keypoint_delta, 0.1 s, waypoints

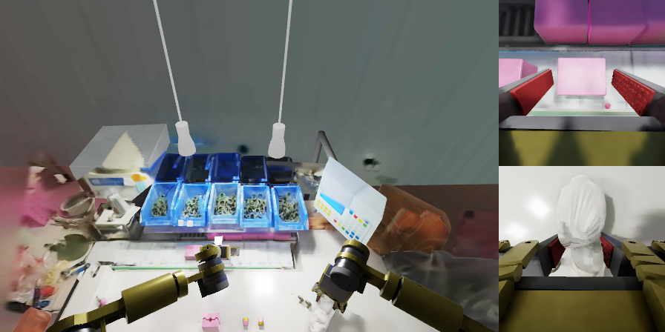R 263 899 307, -1 100 0, 78 0 -63, 45. L -114 890 496, 0 86 50, 100 0 0, 82. Base. Camera 914, 0 66 75, 100 0 0

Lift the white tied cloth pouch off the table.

R500500501508501493494500504 L499501500506501496497502499 B500500500
